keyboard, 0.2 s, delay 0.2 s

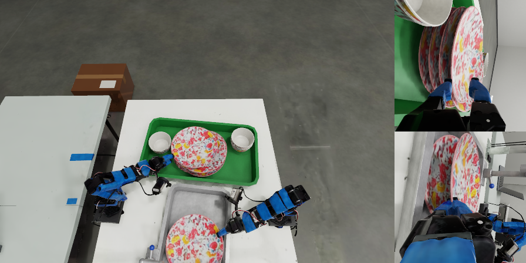R 71 840 95, -82 49 -31, -48 -87 -10, 2. L -124 823 374, 75 39 53, 32 -92 23, 29. Camera 934, -1 85 53, 100 1 0

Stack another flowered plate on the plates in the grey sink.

R> x2
